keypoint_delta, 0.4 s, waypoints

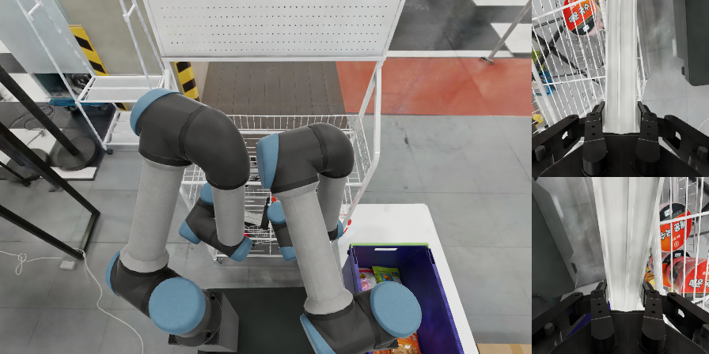R 76 1145 489, 15 96 23, 20 -26 95, 38. L -180 1039 515, -4 96 27, -20 25 -95, 38. Camera 1817, -1 84 54, 100 1 0

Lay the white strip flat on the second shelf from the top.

R491472511535482553518498480 L481498505534487552517503479
